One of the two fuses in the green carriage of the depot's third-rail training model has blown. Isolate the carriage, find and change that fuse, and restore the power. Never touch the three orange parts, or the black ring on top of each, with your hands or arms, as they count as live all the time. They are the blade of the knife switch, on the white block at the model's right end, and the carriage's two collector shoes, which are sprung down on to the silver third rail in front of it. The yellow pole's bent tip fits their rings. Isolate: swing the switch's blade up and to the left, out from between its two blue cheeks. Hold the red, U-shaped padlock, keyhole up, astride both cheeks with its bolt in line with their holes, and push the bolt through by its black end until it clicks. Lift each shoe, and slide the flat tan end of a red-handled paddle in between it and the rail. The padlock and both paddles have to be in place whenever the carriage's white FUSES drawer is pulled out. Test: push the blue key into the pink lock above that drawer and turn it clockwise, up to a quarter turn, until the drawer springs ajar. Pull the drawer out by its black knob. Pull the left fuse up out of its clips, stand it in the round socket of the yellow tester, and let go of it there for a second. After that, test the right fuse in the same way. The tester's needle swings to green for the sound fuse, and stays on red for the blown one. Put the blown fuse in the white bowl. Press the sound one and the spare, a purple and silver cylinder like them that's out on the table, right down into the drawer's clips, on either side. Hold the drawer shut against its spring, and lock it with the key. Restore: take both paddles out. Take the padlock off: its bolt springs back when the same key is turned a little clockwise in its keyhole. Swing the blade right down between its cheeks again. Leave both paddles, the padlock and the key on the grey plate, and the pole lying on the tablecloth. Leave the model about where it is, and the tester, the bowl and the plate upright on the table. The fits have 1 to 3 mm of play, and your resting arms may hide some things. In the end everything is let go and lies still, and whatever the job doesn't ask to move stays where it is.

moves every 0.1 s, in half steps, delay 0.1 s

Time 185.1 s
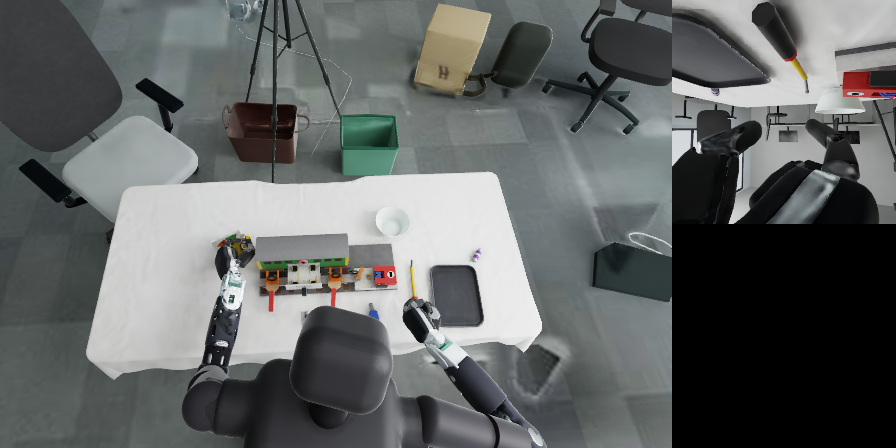C563 R573775329526547584404501528039e614742241 L436782379523556580405496530017e432763274

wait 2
L500504500
L500510500
L500512500
L500508500
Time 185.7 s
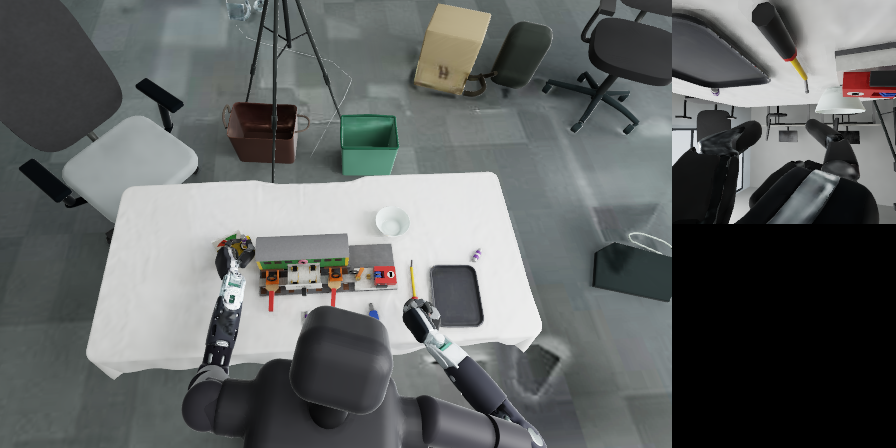C563 R573775329526547584404501528039e614742241 L436783379523555580405496530017e432763274

L500508500
L500510500
L500508500
L500510500
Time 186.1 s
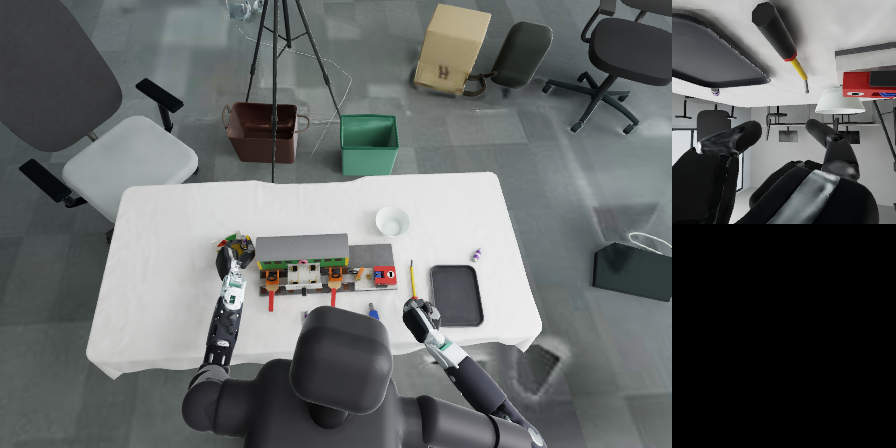C563 R573775329526547584404501528040e614742241 L436785380523555580405496530017e432763274

L502512499
L500508500
L500508500
L500510500
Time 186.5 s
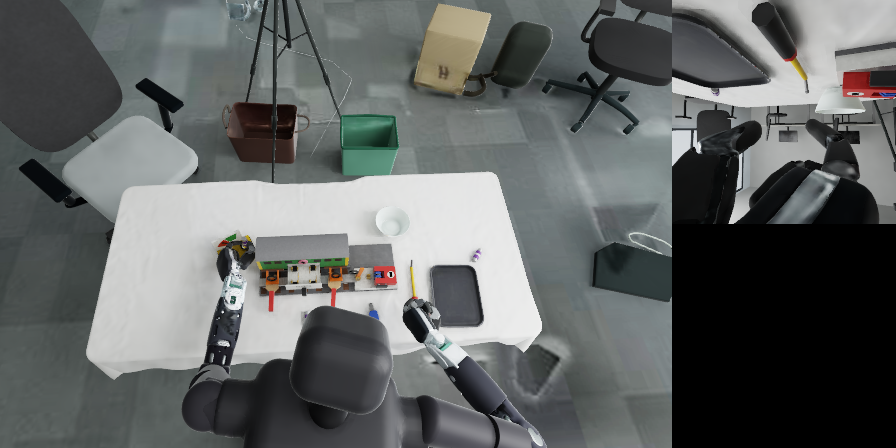C563 R573775329526547584404501528040e614742241 L436787379523555580405496530017e433763274

L500510500
L502508499
L502502499
hold
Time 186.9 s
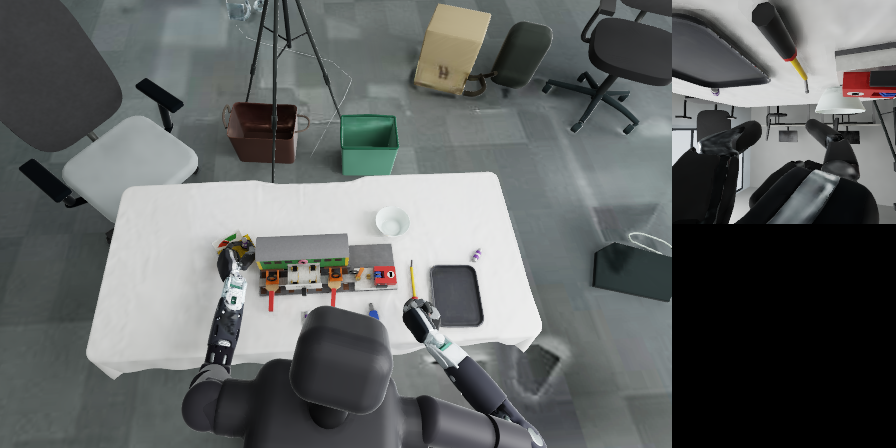C563 R573775329526547584404501528040e614742241 L436788379523555580405496530017e433763275

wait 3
L500500500498500501524
L500502500498500501524
L500500500500500500517
L500500500500500500505
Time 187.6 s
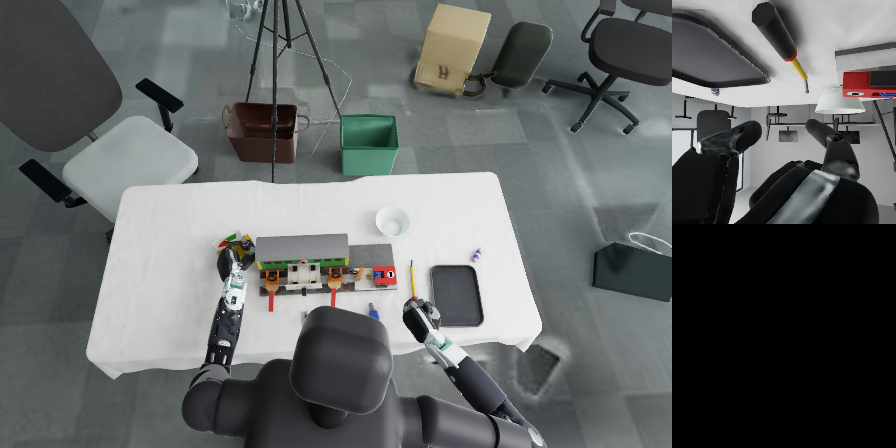C563 R573775329526547584404501528040e614742241 L436788379523556580405496530026e433763275

hold
hold
hold
hold
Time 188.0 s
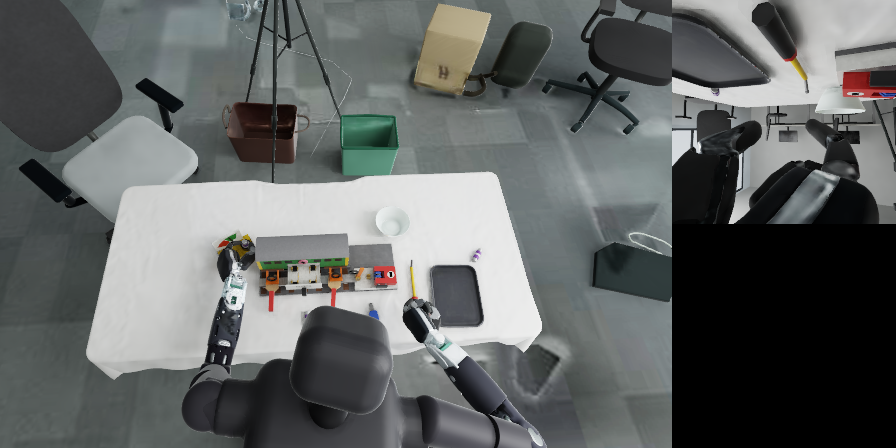C563 R573775329526547584404501528040e614742241 L436788379523556580405496530026e433763275

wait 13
L502498506488500504500
L504498512475500507500
L504494512486502505484
L502494506498502501484
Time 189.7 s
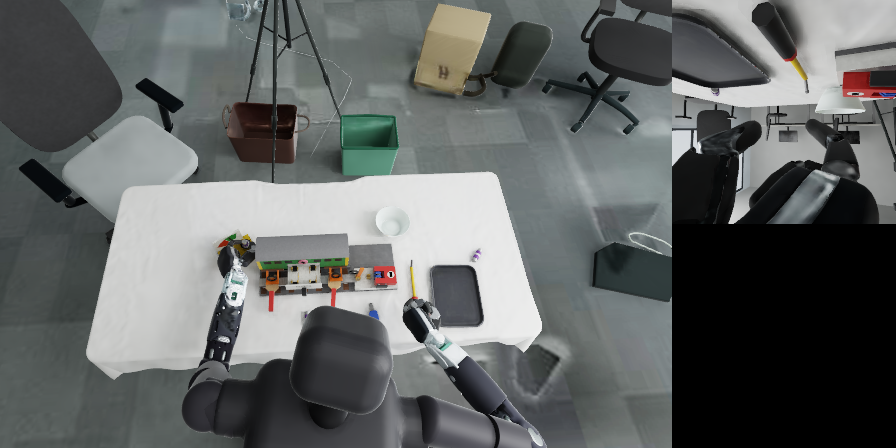C563 R573775329526547584404501528040e614742241 L436788381521564574405497530026e432762277

hold
hold
hold
hold
L497500500500500500486
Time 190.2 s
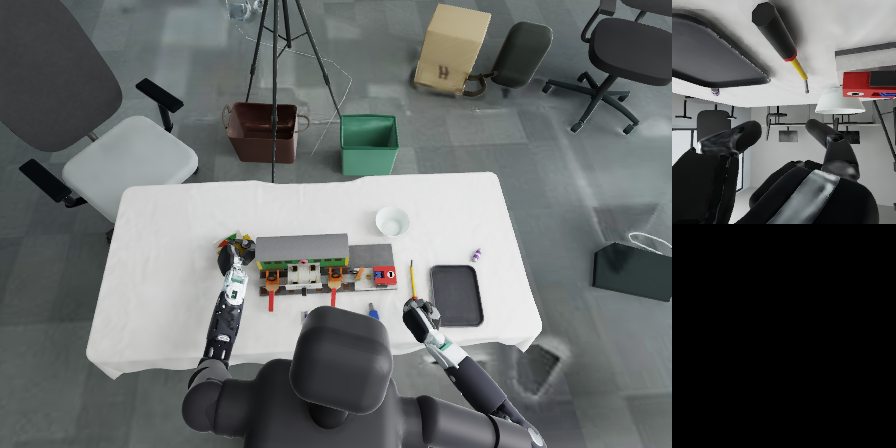C563 R573775329526547584404501528040e614742241 L436788381521565573405496531018e432762278

L498500501500500500486
L498500501500500500489
L500500500500500500489
L500500500500500500489
L500484500
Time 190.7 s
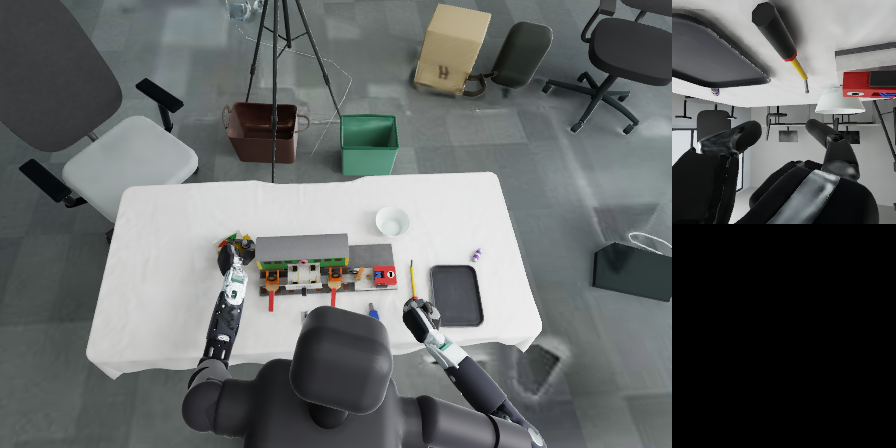C563 R573775329526547584404501528040e614742241 L436788381521565573405497531017e431762278

L500468500
L499458498
L499460498
L498456491
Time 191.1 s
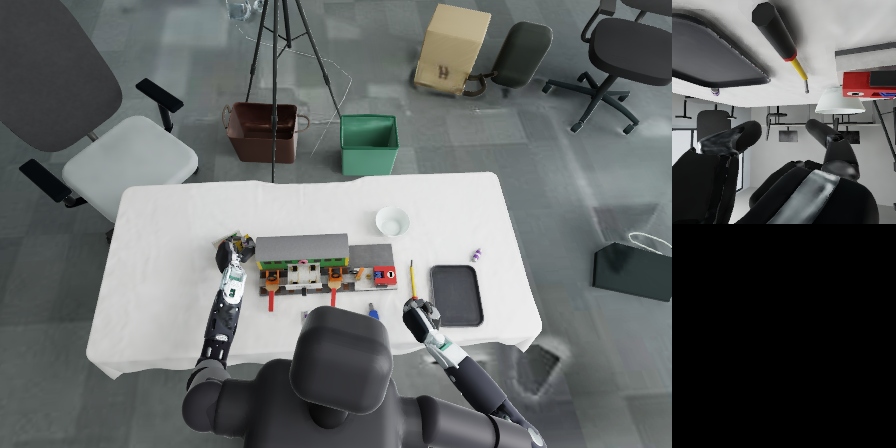C563 R573775329526547584404501528040e614742241 L436781381521565573405497531017e430762277

L498452484503498500490
L499470458504494499490
L499492436504492499490
L501508444503494500490
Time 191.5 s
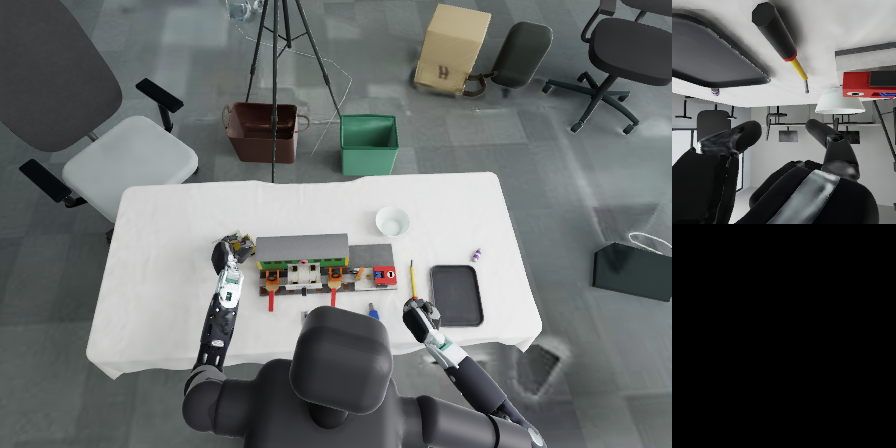C563 R573775329526547584404501528040e614742241 L436773375519563575404496528017e429762272

L501508444504492499490e524518442
L502504433506490498490e532518430
L501508444503492498490
L499506446503492498490
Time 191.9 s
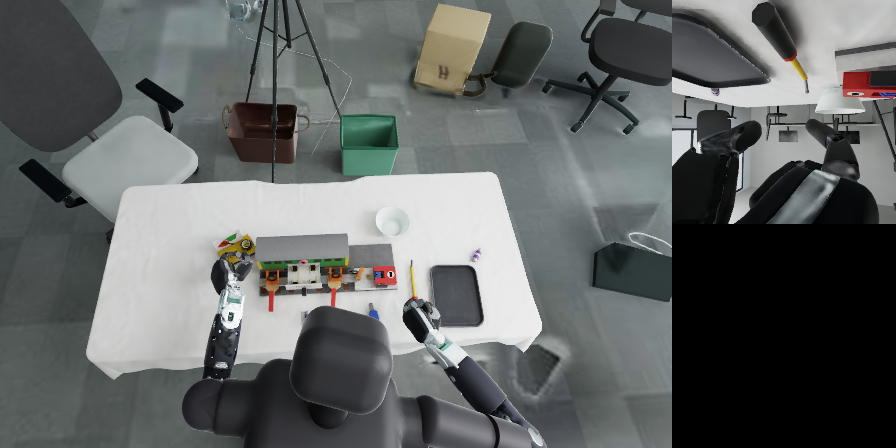C563 R573775329526547584404501528040e614742241 L436775362515560579402496522017e433766258

L501504442504492499490
L501506444502494499490
L500504470
L499502476503496500490e528502474
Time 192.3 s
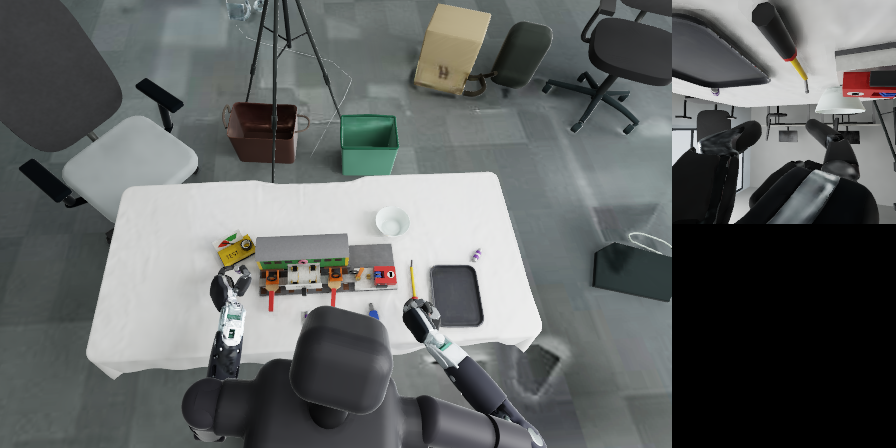C563 R573775329526547584404501528040e614742241 L436775353512558580402496518017e436766249

L502500473504496499490e533504470
L501504472500496497490
L497502477502496499490
L501502482
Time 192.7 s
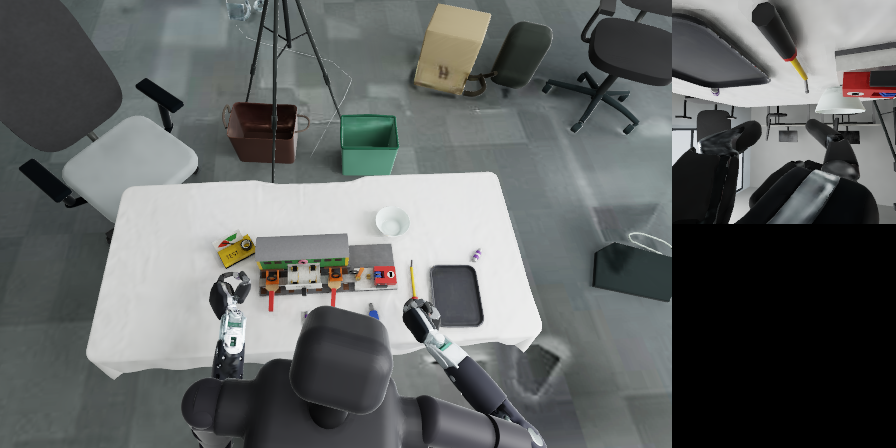C563 R573775329526547584404501528040e614742241 L436775349511557582401496515017e440766244

L502502486
L500500487501498502490
L500500487e525500486
L502500486502498499490e528502487
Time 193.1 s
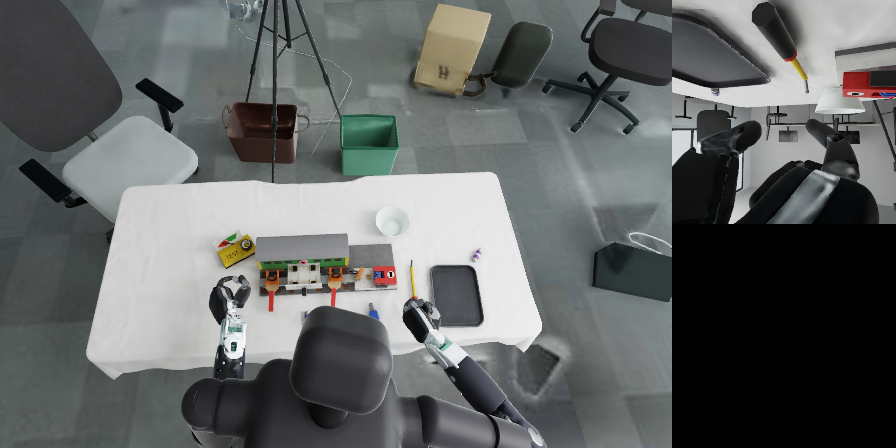C563 R573775329526547584404501528040e614742241 L436775345509556582401495515017e442766241

L500500487
L498500491
hold
hold
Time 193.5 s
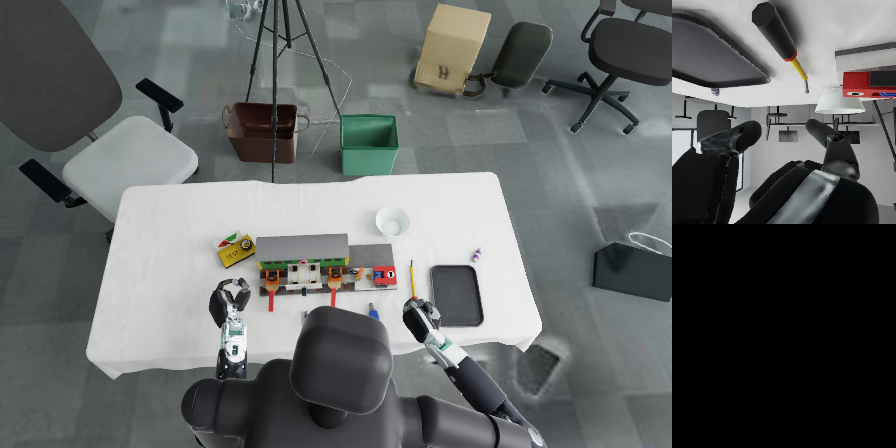C563 R573775329526547584404501528040e614742241 L436776344509556582401496514017e444765239

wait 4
L508498497500510513490
L515498494501522524490
L516498491502526529490
L516500491499526528490
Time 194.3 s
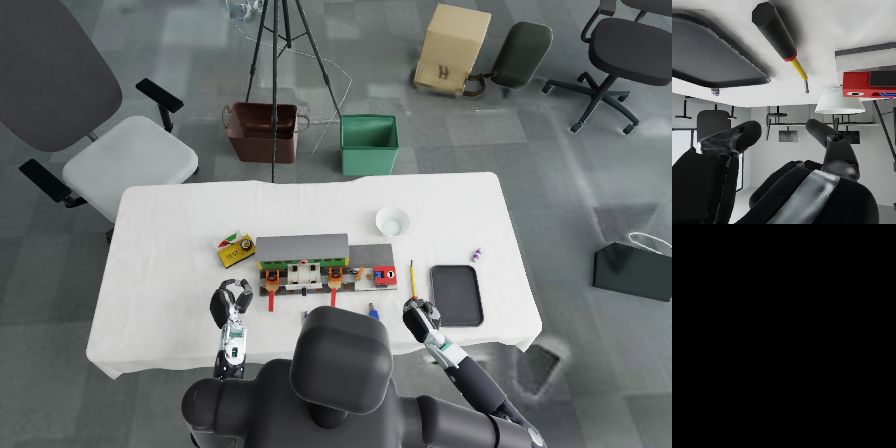C563 R573775329526547584404501528040e614742241 L438775343511556582404485523017e440764237

L517500490499528528490
L516498491500528530490
L516500491500526530490e462484496
L517498492502528529490e464484499
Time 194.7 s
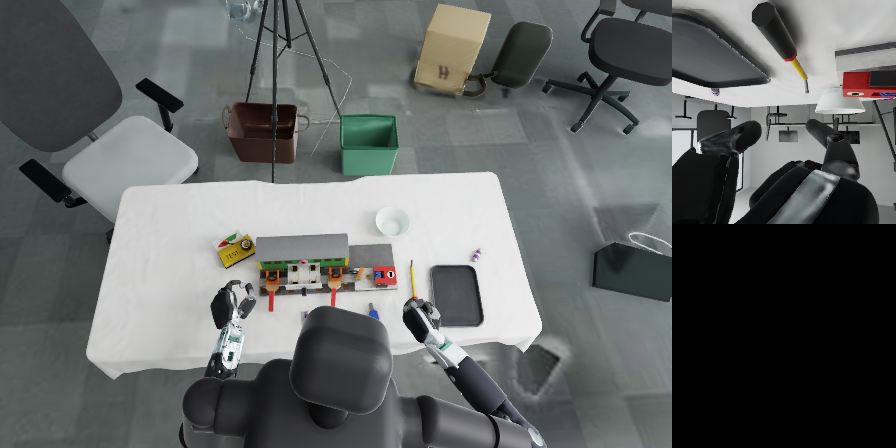C563 R573775329526547584404501528040e614742241 L442775341515558580415466541017e430760236

L517498492501528527490
L515498494499526528490
L516498495500526530490
L518498497500528530490
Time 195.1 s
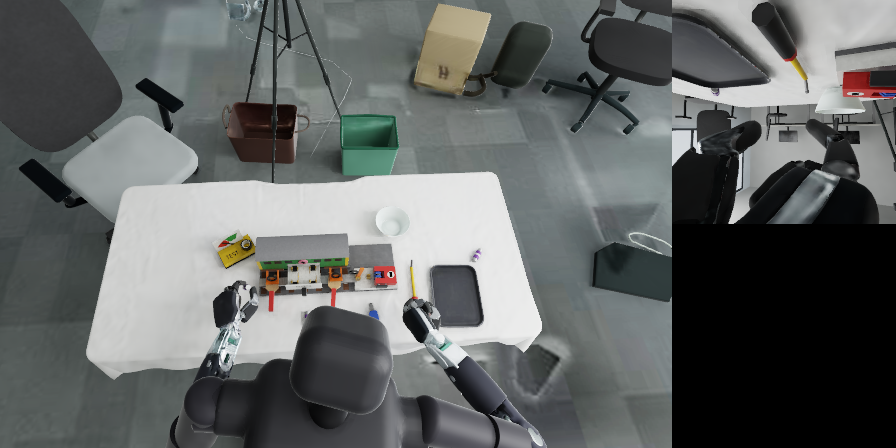C563 R573775329526547584404501528040e614742241 L446774339518562576437448557017e421756237

L518496497502528529490
L517496500502528529490
L517496500499528528490
L517496500502526529490
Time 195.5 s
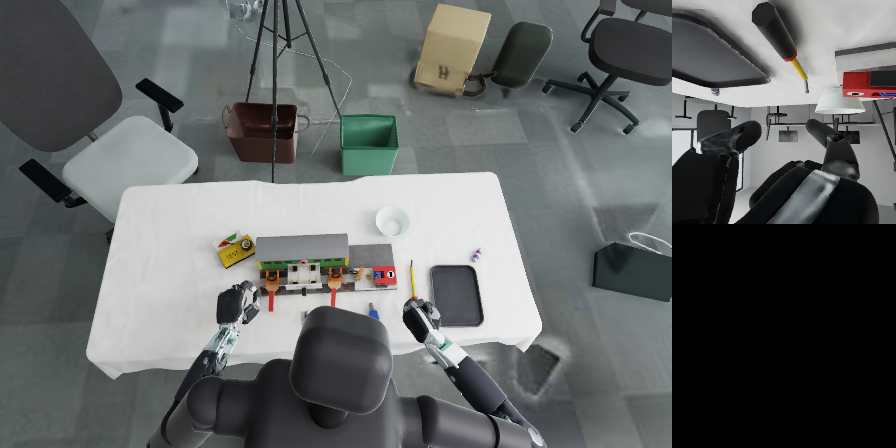C563 R573775329526547584404501528040e614742241 L450774338520566572461438568017e413752240

L518494501502526529490
L518496501502528529490
L518494501502528529490
L517496502502526529490
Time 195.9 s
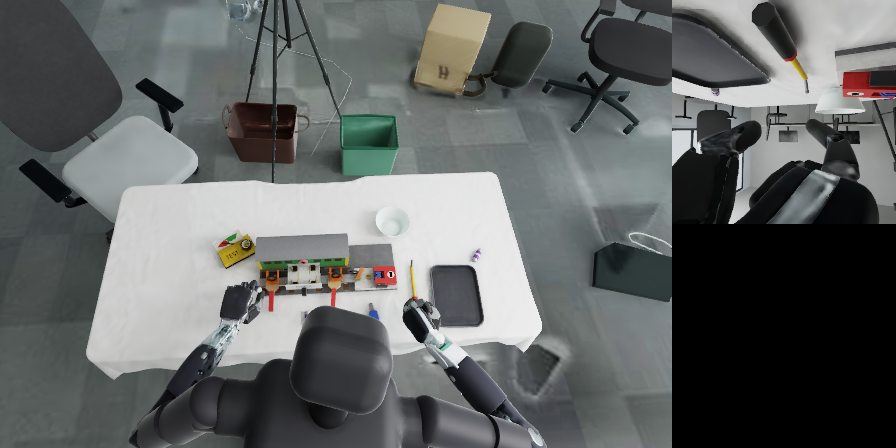C563 R573775329526547584404501528040e614742241 L453774338520569569486432572017e407747245

L518494504502528529490
L518494504502528529490
L518494507502528529490
L518494507502526529490
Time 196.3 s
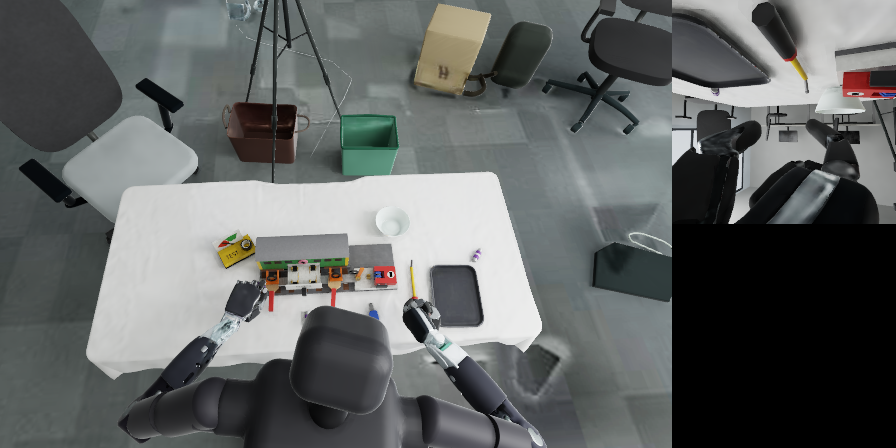C563 R573775329526547584404501528040e614742241 L457773338519573565515432572017e402743253

L518494507503526530490
L518496507502528529490
L517494510502528529490
L516494511502526529490
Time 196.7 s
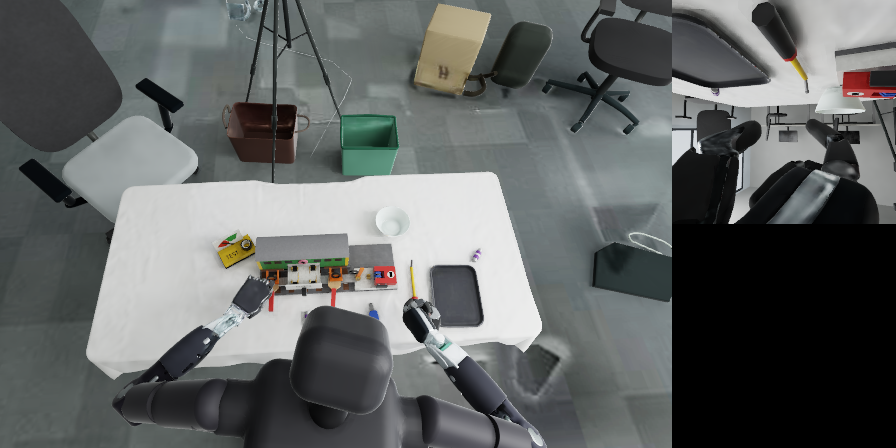C563 R573775329526547584404501528040e614742241 L462772339516577562546439564017e398738262

L517494510503526528490
L517494510503526528490
L516494511503526530490
L517494512503526530490
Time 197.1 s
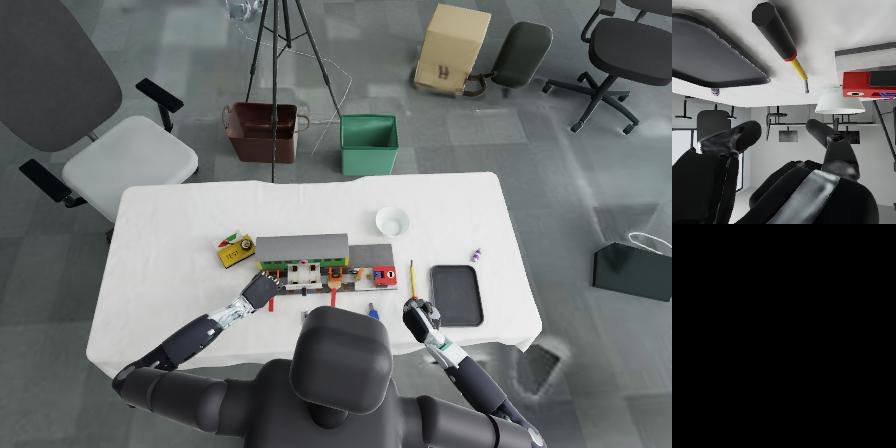C563 R573775329526547584404501528040e614742241 L465772340513579560566448554017e398735270

L518494514503526528490
L519494515503526528490
L518494517503526528490
L518492517503528528490
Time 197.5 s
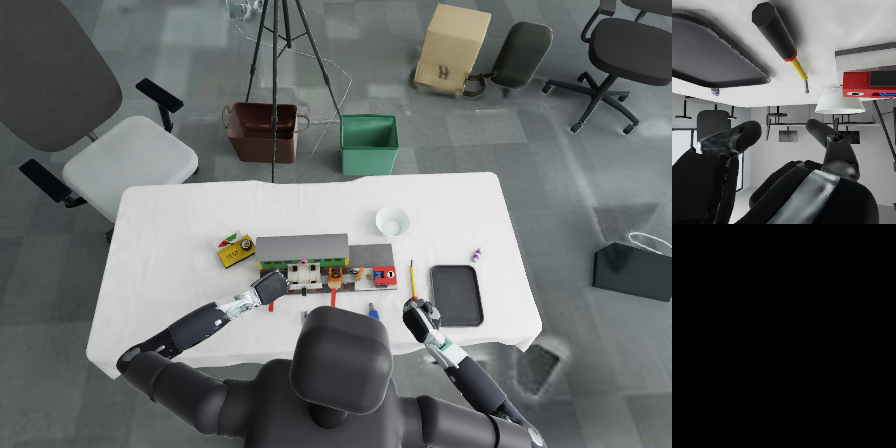C563 R573775329526547584404501528040e614742241 L470772342508581558587466536017e399732281

L517492520503526528490
L517492520503526528490
L520492520503526528490
L522492519503526528490
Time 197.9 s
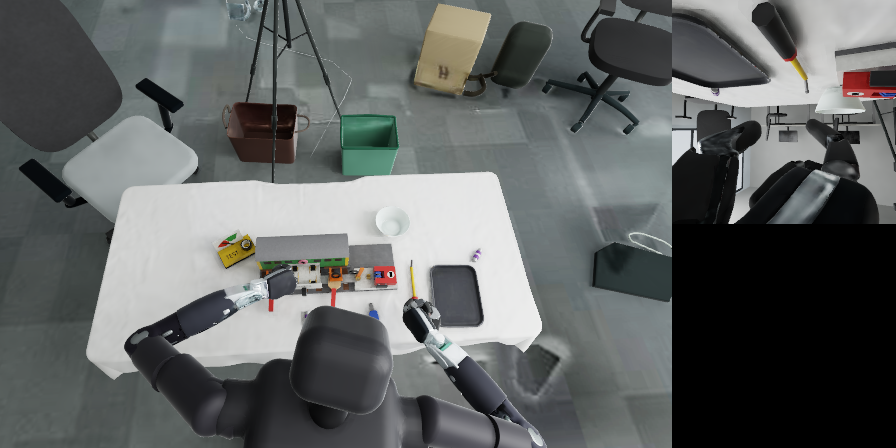C563 R573775329526547584404501528040e614742241 L473771345503582558597483520017e402730289

L522494519503526528490
L520494520503526528490
L514494515502514516490
L509500508502506506490
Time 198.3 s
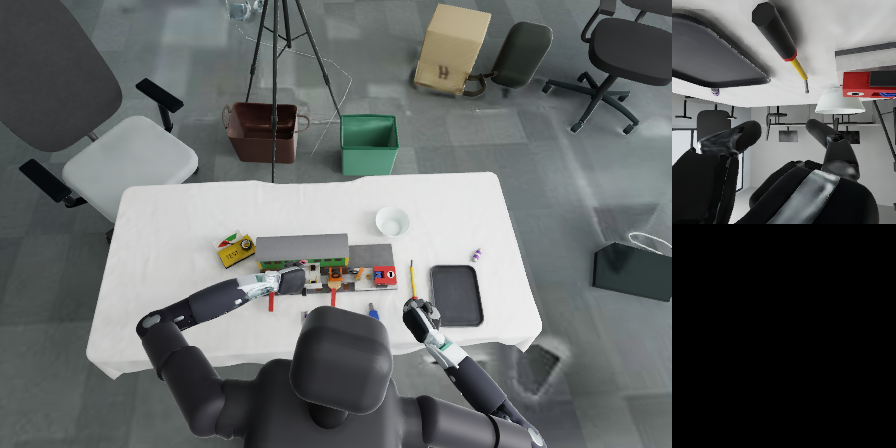C563 R573775329526547584404501528040e614742241 L477770348498581559600502501017e407728297

L504510505502504506490
L504512505502504506490
L504510505
L504508505500504503490
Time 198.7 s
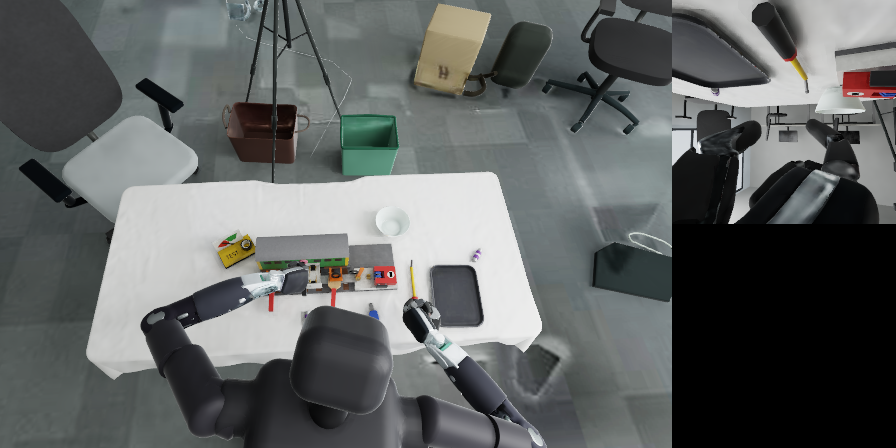C563 R573775329526547584404501528040e614742241 L478773348496581559600506498017e409729299

L504508505501504504490
L502508506501504504490
L501504504
L501500504
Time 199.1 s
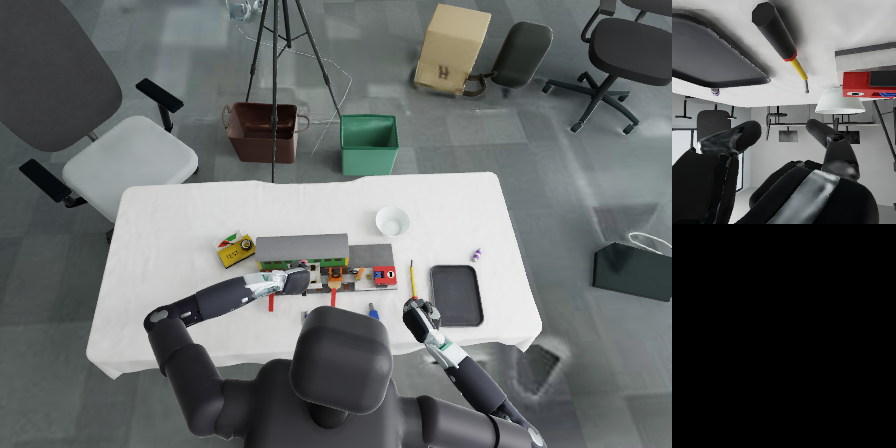C563 R573775329526547584404501528040e614742241 L478774348496581559600508495017e410729300

hold
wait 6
L500508503
L500516503
L500516500
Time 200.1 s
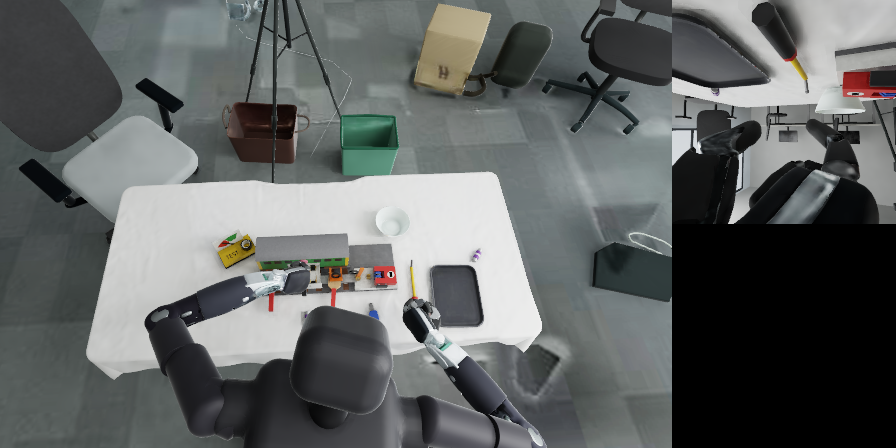C563 R573775329526547584404501528040e614742241 L478776349496580559600508495017e410729300

L500514500
L499514498
L499514498
L499510498500500500518
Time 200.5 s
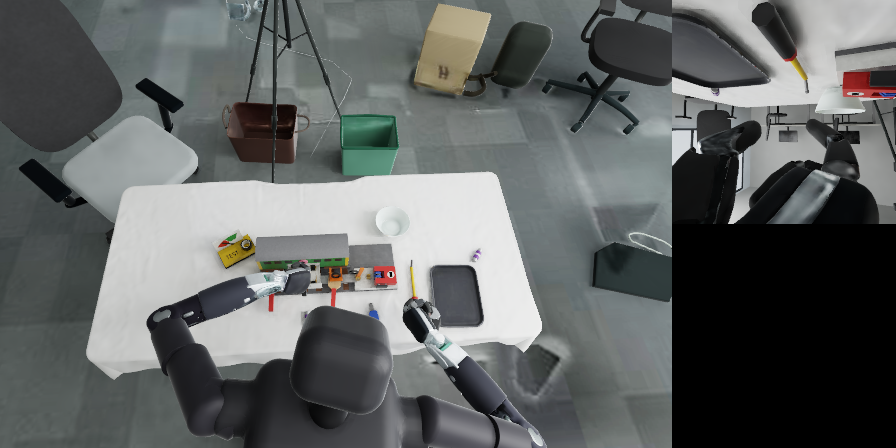C563 R573775329526547584404501528040e614742241 L478778350496580559600508495017e411730300

L499504498500500500518
L500502497500500500513
hold
hold
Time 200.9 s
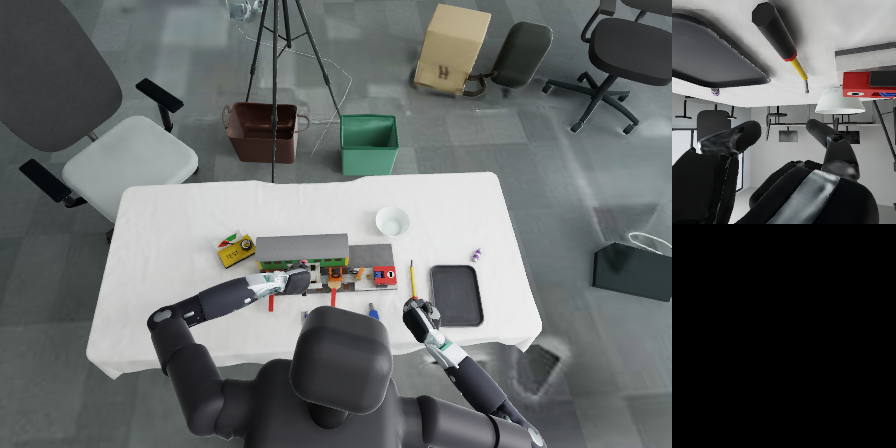C563 R573775329526547584404501528040e614742241 L478778350496580560600509495020e411730300

hold
L499480498
L500458500
L497466510498494497475
L498484514497490492475
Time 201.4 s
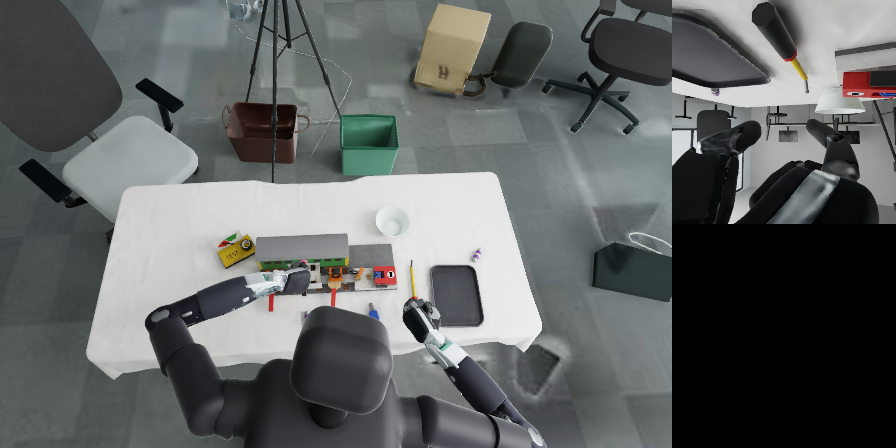C563 R573775329526547584404501528040e614742241 L478774349496581558600507496010e410729300

L498496514497490492494
L500498513494490492500e502494506
L501498512494490492500e502496506
L500494513497492492500
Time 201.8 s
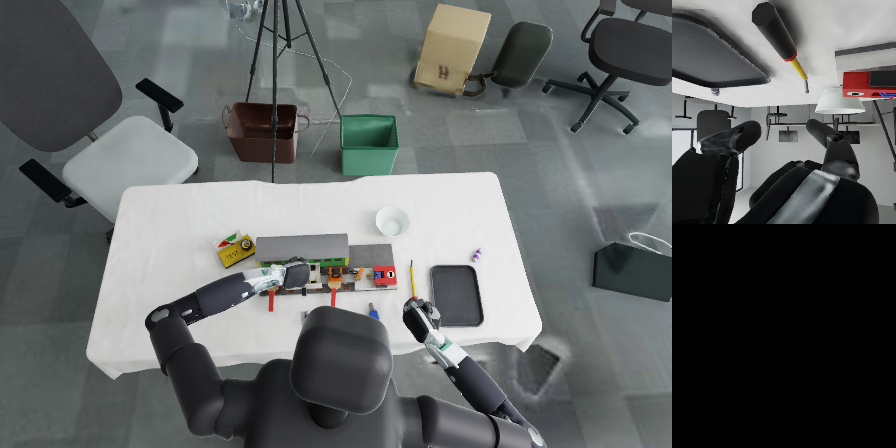C563 R573775329526547584404501528040e614742241 L478773352497584555600502503000e410729301

L499496508498494494500
L501498504
L501500502
hold
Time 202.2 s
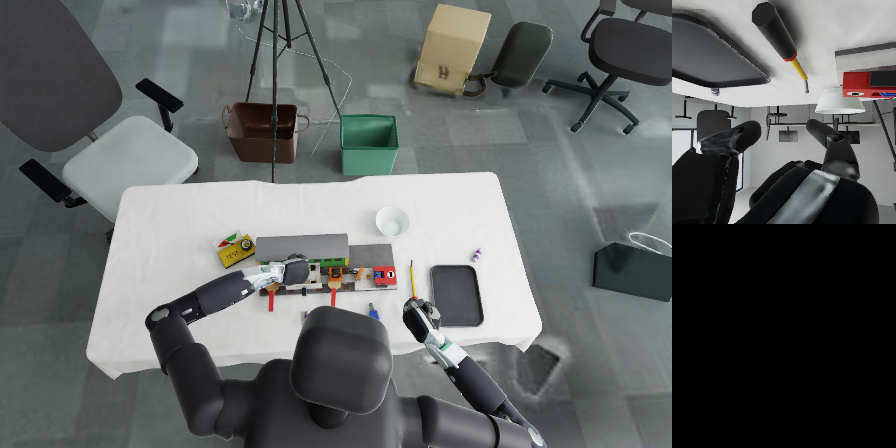C563 R573775329526547584404501528040e614742241 L478773353497584554600499506000e411729301

hold
L498504501
L498508501
L500512500
L500510500
L500510497
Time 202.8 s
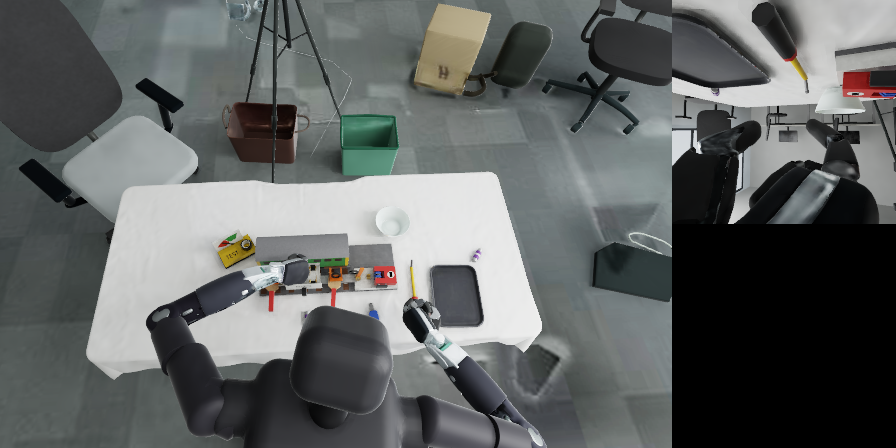C563 R573775329526547584404501528040e614742241 L478774353498584554600499506000e411730301

L500512497
L500512497
L499512498
L499514496
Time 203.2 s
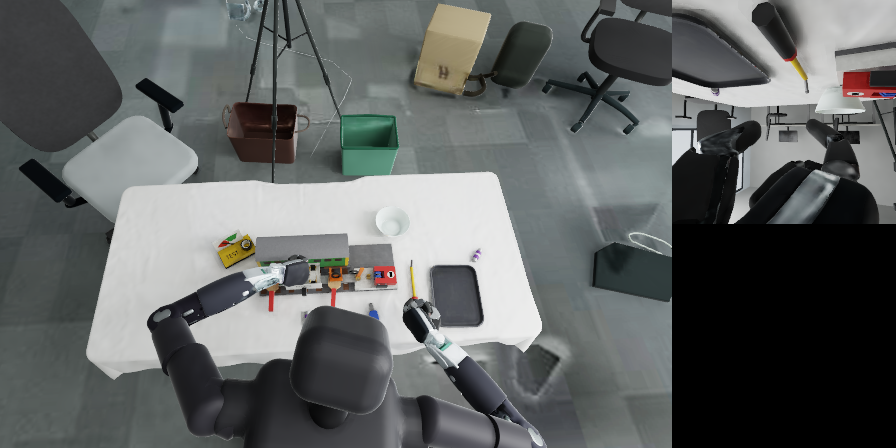C563 R573775329526547584404501528040e614742241 L478776353498584554600499506000e411730300

L499510496
L500510497
L500512497
L499512496
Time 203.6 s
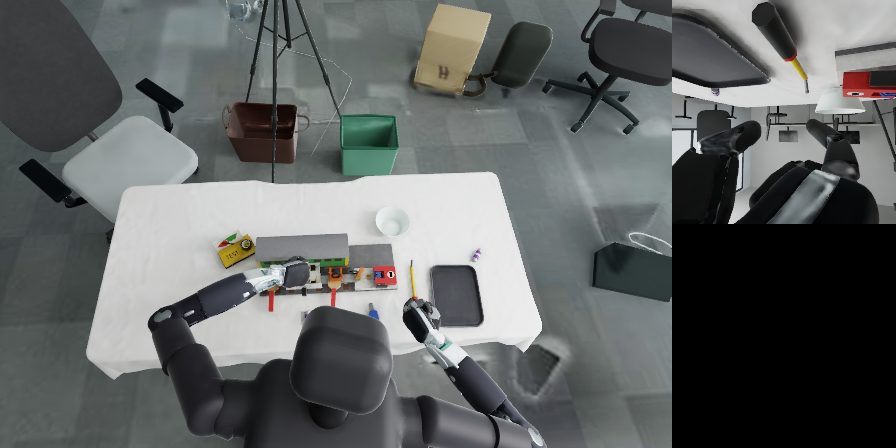C563 R573775329526547584404501528040e614742241 L478778353498584554600499506000e411731300

L500506497
L499506496
L500500500
hold
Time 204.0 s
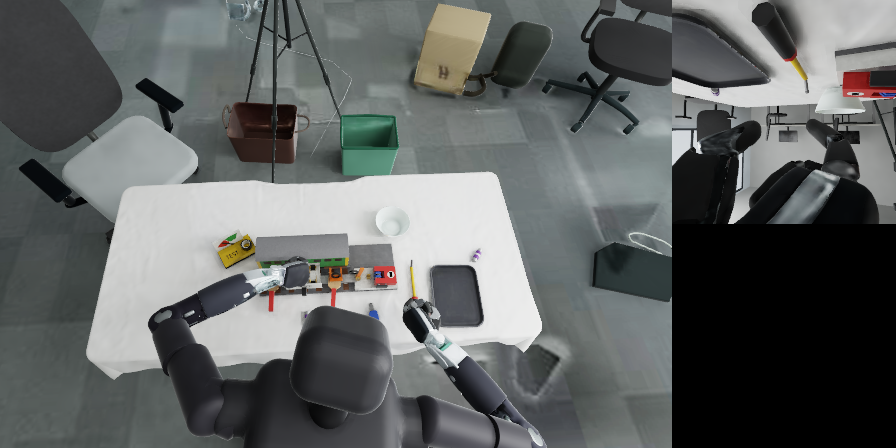C563 R573775329526547584404501528040e614742241 L478778353498584555600499506000e411731300

hold
hold
hold
L498470491502500499500
L496438485
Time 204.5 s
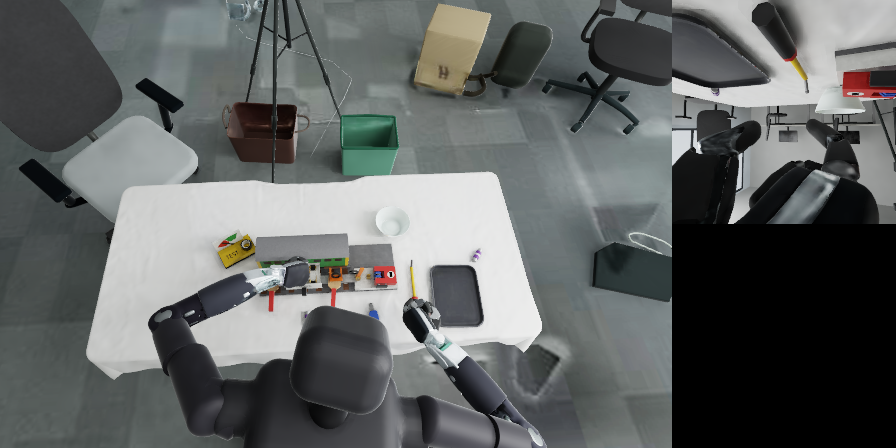C563 R573775329526547584404501528040e614742241 L479777352498584554600499506000e411730300

L472444476511498502500
L450466467517496502500
L447482467512496503500
L446486468515496504500
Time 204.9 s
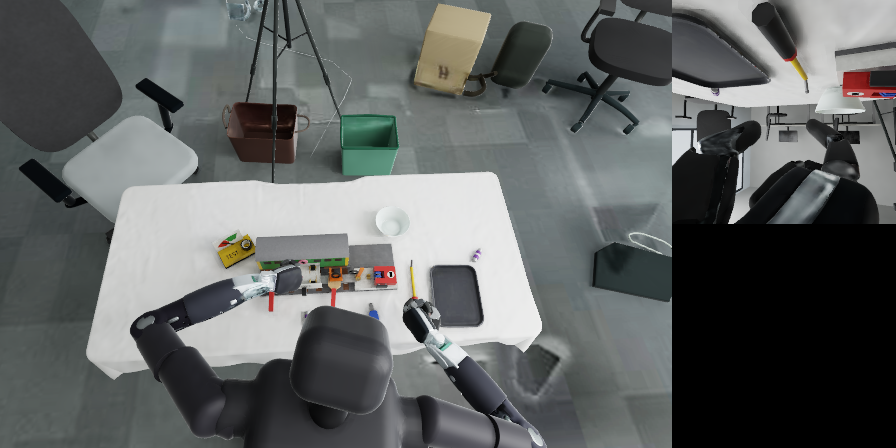C563 R573775329526547584404501528040e614742241 L471767346496579561600499508000e402724293

L439490463518496504500
L437494460515496504500
L438494462515496504500
L438494462516496505500
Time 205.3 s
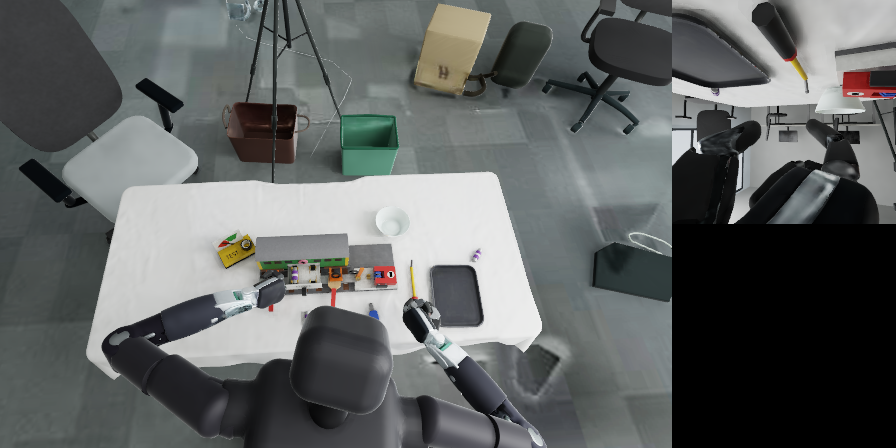C563 R573775329526547584404501528040e614742241 L461765339494572570600499510000e395717284

L442494464515496504500
L462496476508496501500
L469498479505498504500
L471494482508498501500
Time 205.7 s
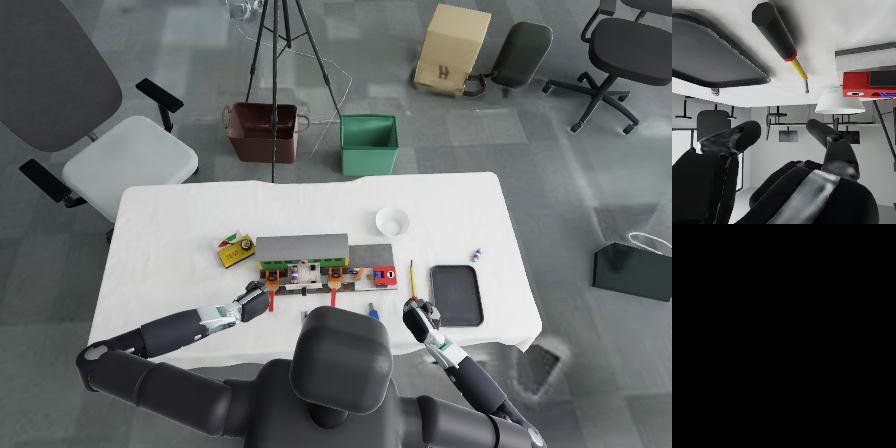C563 R573775329526547584404501528040e614742241 L451764333491564576599499512000e390707274

L471496482507498502500
L475498484507500502500
L482498486
L486500488502498503500
